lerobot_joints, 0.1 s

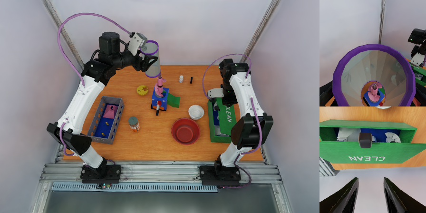R joints 2 98 99 -89 16 -86, 308 -342 219, 2 -27 -96, 100 -4 3, 38. L joints -25 94 112 -37 27 9, 395 43 455, 58 -76 -29, -79 -61 0, 74. Camera -160 -12 966, 51 2 -86, 1 -100 -1
{"right_j1.pos": 2.0, "right_j2.pos": 97.9, "right_j3.pos": 98.5, "right_j4.pos": -89.5, "right_j5.pos": 16.1, "right_j6.pos": -85.8, "right_grip.pos": 42, "left_j1.pos": -24.6, "left_j2.pos": 94.0, "left_j3.pos": 112.2, "left_j4.pos": -37.0, "left_j5.pos": 26.7, "left_j6.pos": 9.2, "left_grip.pos": 80}

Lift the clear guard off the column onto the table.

{"right_j1.pos": 13.3, "right_j2.pos": 100.7, "right_j3.pos": 96.8, "right_j4.pos": -90.2, "right_j5.pos": 17.5, "right_j6.pos": -71.9, "right_grip.pos": 41, "left_j1.pos": -18.4, "left_j2.pos": 84.6, "left_j3.pos": 92.7, "left_j4.pos": -26.9, "left_j5.pos": 23.1, "left_j6.pos": 8.1, "left_grip.pos": 74}
